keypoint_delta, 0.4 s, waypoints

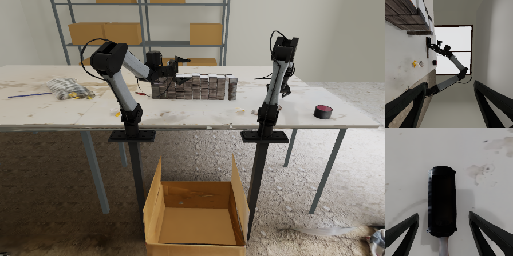R 524 521 1340, 1 88 48, 100 1 -5, 89. L -20 311 1159, 95 1 32, 1 -100 2, 89. Camera 560, 0 49 87, 100 0 0

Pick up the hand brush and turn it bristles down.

R498520515507500503498498502 L500501500500504500500495500
